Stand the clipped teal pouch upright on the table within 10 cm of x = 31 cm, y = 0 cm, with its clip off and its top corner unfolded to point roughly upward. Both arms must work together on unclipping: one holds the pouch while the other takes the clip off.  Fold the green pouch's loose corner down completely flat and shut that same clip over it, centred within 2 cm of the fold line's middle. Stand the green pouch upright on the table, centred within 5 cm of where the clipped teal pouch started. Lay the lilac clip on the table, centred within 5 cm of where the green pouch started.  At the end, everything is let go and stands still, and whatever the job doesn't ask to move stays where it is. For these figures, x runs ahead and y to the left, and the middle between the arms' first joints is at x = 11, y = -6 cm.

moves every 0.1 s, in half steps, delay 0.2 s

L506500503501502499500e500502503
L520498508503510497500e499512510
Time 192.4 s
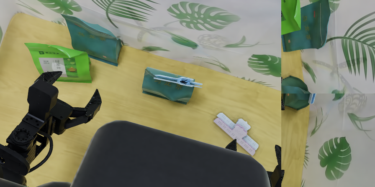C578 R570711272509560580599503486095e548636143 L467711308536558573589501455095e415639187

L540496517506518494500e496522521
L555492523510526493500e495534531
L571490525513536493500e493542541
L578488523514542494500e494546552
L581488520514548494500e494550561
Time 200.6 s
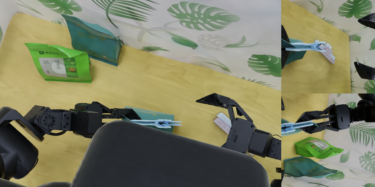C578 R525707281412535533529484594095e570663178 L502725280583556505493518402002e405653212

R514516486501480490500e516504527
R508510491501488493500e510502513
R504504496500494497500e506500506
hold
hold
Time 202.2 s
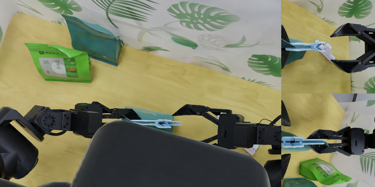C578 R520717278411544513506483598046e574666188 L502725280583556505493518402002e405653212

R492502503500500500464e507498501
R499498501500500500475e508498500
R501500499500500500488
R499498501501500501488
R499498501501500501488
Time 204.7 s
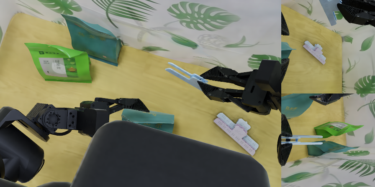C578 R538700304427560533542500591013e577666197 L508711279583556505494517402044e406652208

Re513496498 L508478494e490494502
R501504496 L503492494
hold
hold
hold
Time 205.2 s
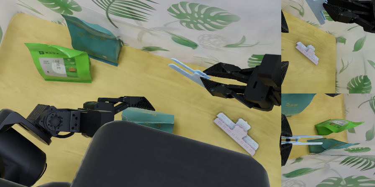C578 R539700305428560534542500591013e579666198 L511704278583556505494518402051e406651207

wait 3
L487504516504502504500e501504504
L451518556513502518500e507512513
L397530611526500536500e513524524
L343530655532494551500e517530531
L295518672530486560500e522534538
L261498667523476565500e525534541
L250478639516468563500e525532541
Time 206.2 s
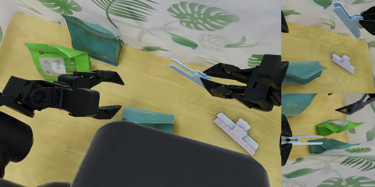C578 R539700305428560534542500591013e579666198 L480710303558579518485532407051e409656212

L269462599509464554500e523528537
L313460557503466540500e519520529
L384472530502478521500e513512518
L455488512501490507500e506506508
L489498503
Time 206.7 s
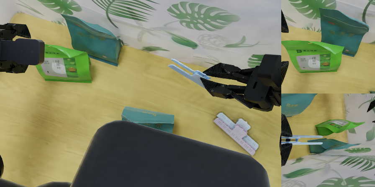C578 R539700305428560534542500591013e579666198 L429704324513594532494533406051e413661219

hold
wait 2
L500516506491500497500
L502530513486502495500
L503544523483502492486e455490557
L506554523479502490486e451486561
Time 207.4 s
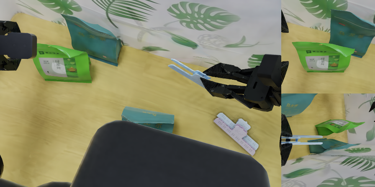C578 R539700305428560534542500591013e579666198 L428706325514595529495530405051e412662222

L503556517480504495475
L509554514486502495482
L507542510490502496481
L506532508491502497488e480490526
L501514507496500499477e480488517
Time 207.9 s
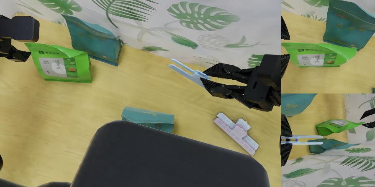C578 R539700305428560534542500591013e579666198 L430720329521597513495515401023e406661234

L497504500499500501482
L500500500500500500490
hold
hold
hold
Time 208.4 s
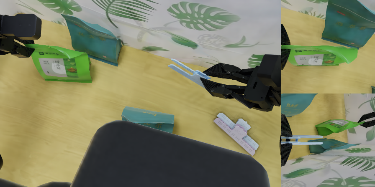C578 R539700305428560534542500591013e579666198 L430722330522597511495513401005e404660236

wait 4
L505494483
L511484466
L546476456500502500497
L574472455499506501500e497496483
L610480462499512499500e499500504
L618492468499518499500
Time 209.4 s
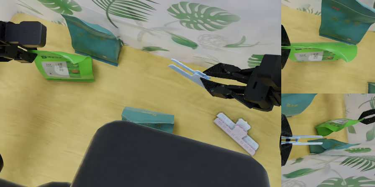C578 R539700305428560534542500591012e579666198 L436718324521597512495513401002e405660233

L628496477497518497498
L630496487496516499498
L631496497497518497498e540524567
L627498501497518497498e540520576
L615498506496520501498
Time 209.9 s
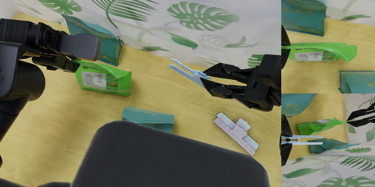C578 R539700305428560534542500591012e579666198 L469718317523597506481510402002e413665241

L613498507496520501498
L612498511496520501498
L610496513494522500498e557502581
L596500513497520500498e545494577
L577504513499516501498
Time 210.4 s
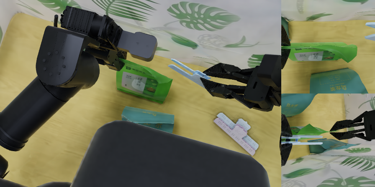C578 R539700305428560534542500591012e579666198 L496719319522598498464505407002e426668256

L548512505496508501498
L531516500
L511510500e496492521
L507504499e490492518
L504502493
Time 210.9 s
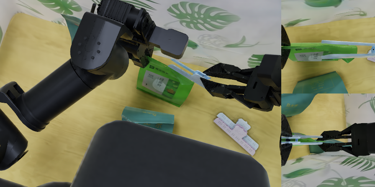C578 R539700305428560534542500591012e579666198 L507721321521598496459505409003e434668266

L503502491
L501502493
L501502493
L501502493
L501502493
R487508510 L501502493
R476516519497498503490 L501502493
R469524520 L501502493
R472528520 L501502493
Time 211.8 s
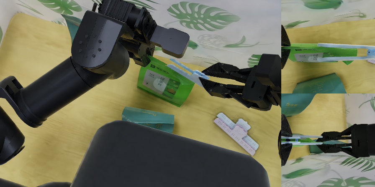C578 R537701306427560533542501591012e579666199 L507721321521598496459505409002e433667268

R478530514 L501502493
R482530510499500501490e506498511 L501502493
R486528509e510498510 L501502493
R492528506 L501502493
R493526507 L501502493
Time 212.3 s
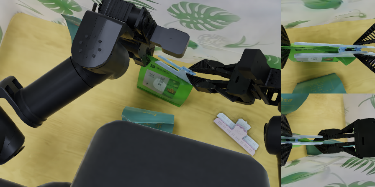C578 R531708310426559532542503591012e577667203 L507721321521598496459505409002e433667268

R493524507 L501502493
R493512504500500500523 L501502493
R497504503500500500523 L501502493
R500500503500500500518 L501502493
R500500503500500500507 L501502493
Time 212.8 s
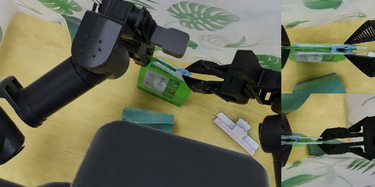C578 R530713310426560532541503591028e577667204 L507721321521598496459505409002e433667268

L501502493
L501502493
L501502493
L501502493
L501502493
L501502493
L501502493
L501502493
L501502493
L501502493
L501502493
L501502493
R503482494 L501502493499502501522
R506462491 L501502493499502501523
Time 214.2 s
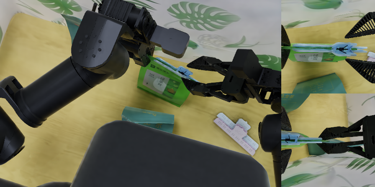C578 R530713311426560532541503591034e577667203 L507721321521598496459505409002e432667268

R490464456513486510500 L494488497497502500522
R469478420523472520500 L484474504500500500512e472482529
R459516387523466522500 L462452510501496493516e439476522
R453534382523464522500 L445438511501496487513
R463546394516470518500 L438454501500492477517
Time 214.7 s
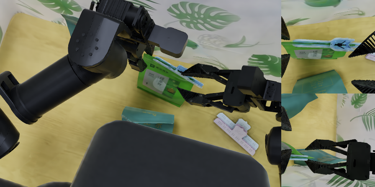C578 R524705301417548527527494596034e578666198 L505718320522597494458504409028e428665269

R472546414511476514500 L438474487500488472511
R482536444507486510500 L445488482498490479510e416476449
R490528462503492506500 L460494486497494486506e437476467
R496512482 L476496496500496494500
R497504494 L489500497
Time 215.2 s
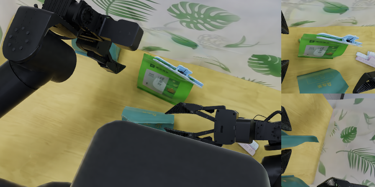C578 R516714279407533513507481598034e578665192 L493709319542590495466511407049e410661261

hold
hold
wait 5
L503502494499502499500e500502497
L507506479497502494500e498504479
L514512457494504486500e497508455
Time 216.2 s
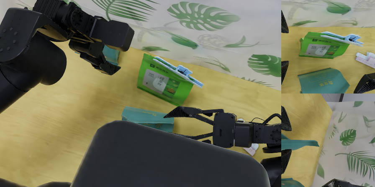C578 R516714278406533512506481598034e578665192 L491709318543590496467511406050e407660258

L518514436491504477500e494510429
L515514425490500473500e493506410
L508510418488496472500e492500394
L499502415490494470500e489488383
L489494420493490470500e487476376
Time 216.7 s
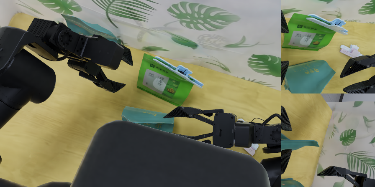C578 R516714278406533512506482598034e578665192 L495711303560579490467513406050e405660241

L478486425494484472500e487462376
L467480434497480475500e487450379
L458476442498480479500e490444390
L454476452498482484500e495442405
L457476464500484489500e498446425
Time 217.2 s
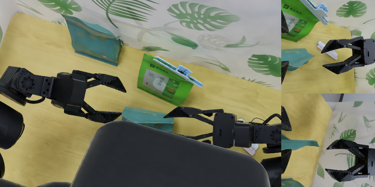C578 R516714278406533512506482598034e578665192 L492706288578563496481517403050e402653216

L464480474500486492500e498456445
L477490483499492496500e500472466
L490496493e501488487
hold
hold
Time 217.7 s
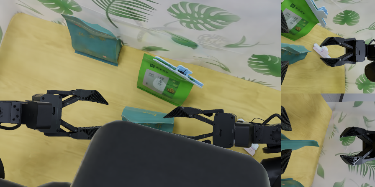C578 R516714278406533512506482598034e578665192 L484702281582556505493518402050e402643201

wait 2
R497508503 L511516500
R496516504 L520534500
R492520506500500500496 L533552501
R492520509 L541560501
R489520509500500500491 L547560501501498499490e506528528
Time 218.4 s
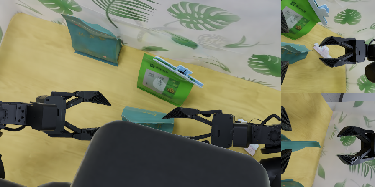C578 R515717278406532512506482598033e577666193 L486706281582557505493518402050e403644202

R487522510501500499493 L548558502501498499490e506526531
R489520509503500500491 L547552495499502499478
R490516507501500501493 L549544498499502499482
R492514506500500500491 L541532501500500500478
R492512506501498499494e510498515 L534522502500500500486
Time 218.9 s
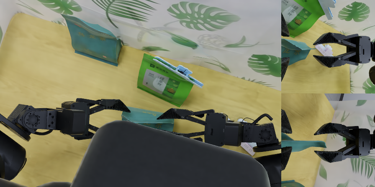C578 R512722279406532512507482598023e575667196 L497721281583556505494518402034e406651207

R496506504501498499480e511498511 L518510501500500500476e497506514
R503504503500498497482 L509502503500500500481e492500511
R503502503500500500490 L500502500500502500490
hold
hold
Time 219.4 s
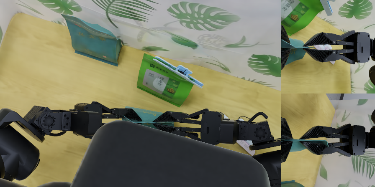C578 R510724280406532512506481598002e575667199 L502725280583556505494518402003e408654210

L501500504
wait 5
R501500499510506498498
R501500499520514500498
R500500497528522503498
R500500497533524504498
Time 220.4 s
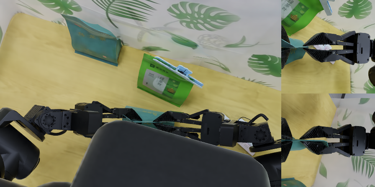C578 R511724281407531518510474596003e574667197 L502725281583556505493518402002e407654210

R500502497531526505497
R501502499533526504500 Le489496506
R501500499533526504494e487500487 Le487494507
R501500499534526505493e489502494
R501502499533524504492
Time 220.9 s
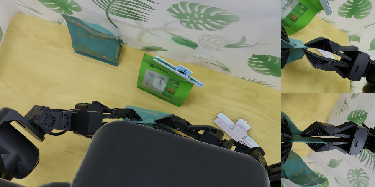C578 R511723281414518547531445578009e569668191 L503725281583556505493518402002e407654211

R503502500531524505491
R501502501524520504490
R501502501517514503489e513498498
R501502501508508500512e520496497
R499504499503500497512
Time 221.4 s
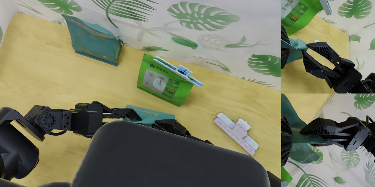C578 R511723281423502564545430555013e566668191 L503725281583556505493518402003e406654211

R500502500500500497509
hold
R503498500
R503498500
hold
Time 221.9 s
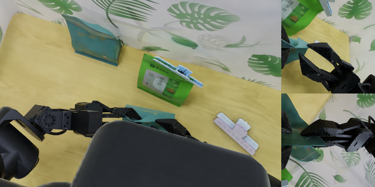C578 R511724281424501565545428553023e568668190 L502725281583556505494518402002e406654211

R518498487499500501508
R535498473499500501508
R556506471474508489515 L500500497500500500514
R566510472452514478512 L499500499500500500508
R563508470435518475513e490430347 L508494497500500500505
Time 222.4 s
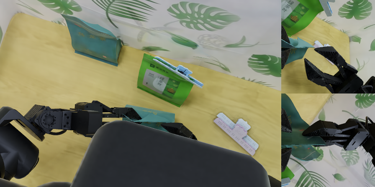C578 R517724278425507566543430557032e569664183 L503725281583556505494518402004e406654211

R555504470428520474509e483426366 L518488496
R541496473428518474511e469442403 L527480493
R539490483432518475508 L528478491
R542488491435520475510 L528476491
R542486502439520474507 L530474490e499498499
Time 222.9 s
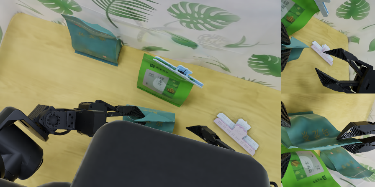C578 R532730272444564553540466585049e565656163 L506722281582556506494518402010e407654210

R530484512450518479509e501544562 L530470490e496498499
R521480524462514482506e525548580 L527466490
R517488517474506486506 L514450489501500499507
R507488521486504492500 L503436486501500499507
R503496511491502497500e524512532 L476440488500500500519
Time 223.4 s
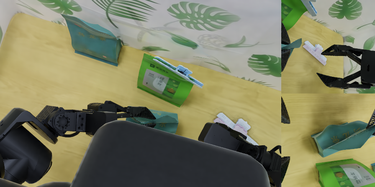C578 R542730270466591522549497587059e562661171 L512714279582556506494518402011e407653209

R496496513e528504517 L455448492500500500516
R503498506 L455466495500500500517
R500498503 L467478496500500500510
R497498503 L483492497500500503506
R497498503e510500501 L494498497
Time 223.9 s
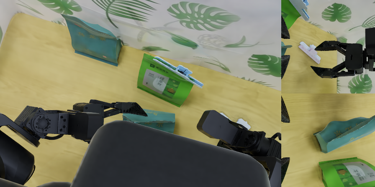C578 R543730271468593518550500587061e566664176 L505702277583555506494518402032e403647204

R497498503e510498501
hold
hold
hold
hold
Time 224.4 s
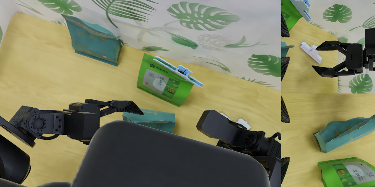C578 R542730271467593519550500587061e567664177 L504702277582556506494518402036e402646204

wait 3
R501500501e500500500
R506502506503496497500e503500503
R509508511503490494500e504502507
R514514514501484493500e506504514
R520516520503480491500e509506517
R524518524506478489500e510506518
R526520525506474489500e512506522
R531522525504472487500e513506527
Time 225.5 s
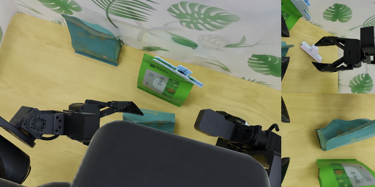C578 R544732275470594517537495593061e568664180 L504702277582556506494518402036e402646204

R537524525503470486500e516506530
R537526525503466486500e516506532
R540526522503464486500e517506534
R544526518503464486500e519504535
R547526515500462486500e519504535
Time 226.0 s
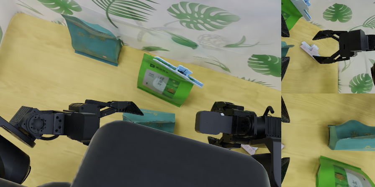C578 R551738281476596513503488599061e572666188 L504702277582556506494518402036e402646204

R548526511498462484500e519502538
R548524511498464487500e519502538
R548522505497464489500e519500538
R551518502496464490500e517500537
R549516498496466490500e517498537
